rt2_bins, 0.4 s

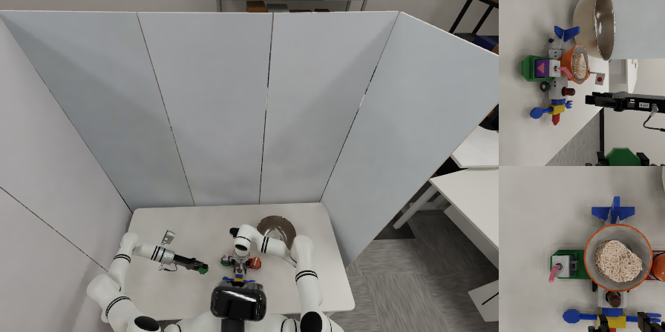R 313 -20 125, 2 7 -100, -8 -99 -7, 39. L 288 142 213, -17 -89 -42, -5 -42 91, 39. Camera -84 -34 1295, 66 -4 -75, -4 -100 1

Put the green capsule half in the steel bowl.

0 123 114 152 157 88 173 21 128 128 128 128 128 128 160
